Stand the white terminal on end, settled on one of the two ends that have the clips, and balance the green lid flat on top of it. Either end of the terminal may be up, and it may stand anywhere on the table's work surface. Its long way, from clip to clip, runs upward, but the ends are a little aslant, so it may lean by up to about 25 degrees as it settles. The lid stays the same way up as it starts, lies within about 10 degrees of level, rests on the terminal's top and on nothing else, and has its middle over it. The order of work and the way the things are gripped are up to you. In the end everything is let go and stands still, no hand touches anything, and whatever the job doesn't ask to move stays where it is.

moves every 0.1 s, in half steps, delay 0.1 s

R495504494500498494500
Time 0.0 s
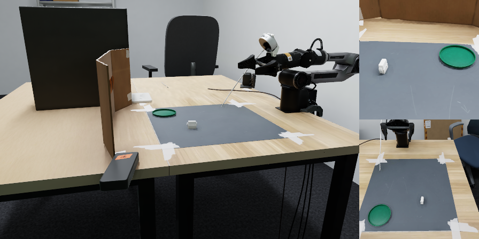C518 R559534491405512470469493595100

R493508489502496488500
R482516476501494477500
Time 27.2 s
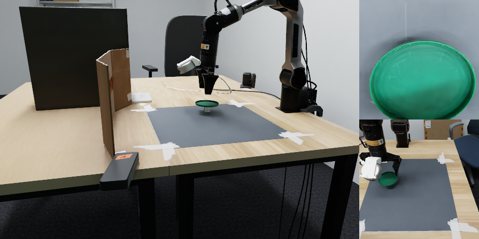C518 R523554496492600500491499600099

hold
hold
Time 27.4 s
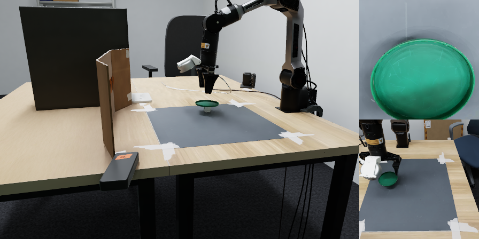C518 R523553496492600500491499600099

hold
hold
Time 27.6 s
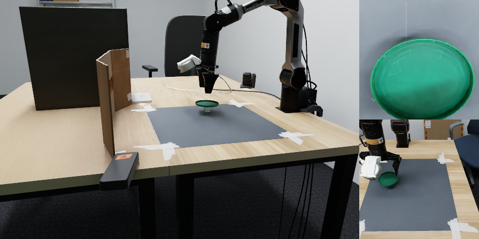C518 R523553496492600500491499600099

hold
hold
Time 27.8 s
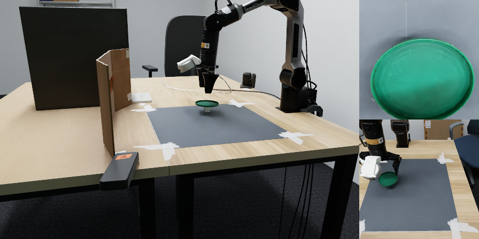C518 R523553496492600500491499600099

hold
hold
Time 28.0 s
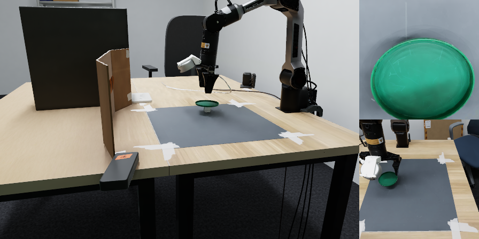C518 R523553496492600500491499600099

hold
hold
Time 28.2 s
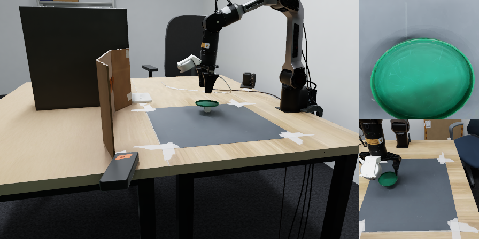C518 R523553496492600500491499600099

hold
hold
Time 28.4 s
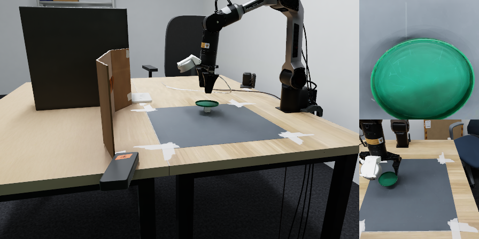C518 R523553496492600500491499600099

hold
hold
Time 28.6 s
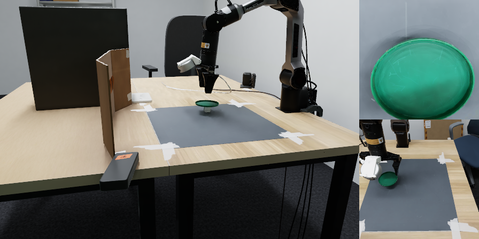C518 R523553496492600500491499600099

done
